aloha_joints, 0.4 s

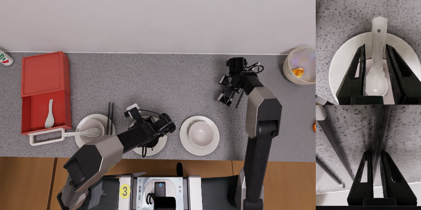R joints 2 138 -109 37 -9 -150, 503 -341 14, 30 -16 -94, 48 88 0, 10. L joints -54 122 -88 48 37 -83, 298 88 85, 47 28 -84, 51 -86 0, 29. Camera 151 11 843, 28 0 -96, 1 -100 1
[-0.949, 2.134, -1.530, 0.843, 0.648, -1.442, 0.31, 0.029, 2.415, -1.907, 0.646, -0.156, -2.627, 0.11]

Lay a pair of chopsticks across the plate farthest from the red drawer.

[-0.991, 2.104, -1.750, 1.130, 0.641, -1.492, 0.32, 0.041, 2.343, -1.975, 0.790, -0.162, -2.614, 0.00]
